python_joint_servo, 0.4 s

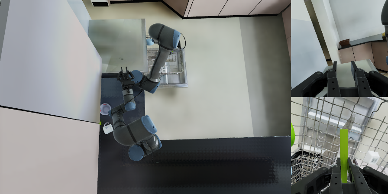R joints -208 -137 -112 -30 95 41, -332 -703 660, 14 10 -98, -34 94 4, 16. L joints -154 -109 -128 56 72 14, 80 -331 1179, 16 -99 -2, -95 -15 -26, 32. Camera -76 141 2418, 0 -20 -98, -100 2 0
right.servo_j([-3.626, -2.383, -1.962, -0.519, 1.651, 0.722])
right.gripper.move(0.016)
left.servo_j([-2.679, -1.896, -2.241, 0.977, 1.265, 0.252])
left.gripper.move(0.032)

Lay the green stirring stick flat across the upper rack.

right.servo_j([-3.734, -2.584, -1.965, -0.188, 1.585, 0.883])
right.gripper.move(0.000)
